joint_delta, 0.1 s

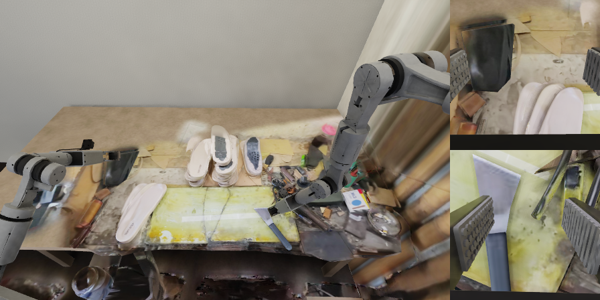R joints -7 91 103 81 -15 -26 4, 496 -214 92, 36 11 -93, 42 -91 5, 53. L joints 68 98 -92 -108 3 80 -20, 593 430 292, 73 -1 -69, 1 -100 3, 81. Torso joints 153. Base. Camera 57 1 857, 71 0 -71, 0 -100 0

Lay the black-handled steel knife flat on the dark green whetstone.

R499484508580454465465502 B500500500
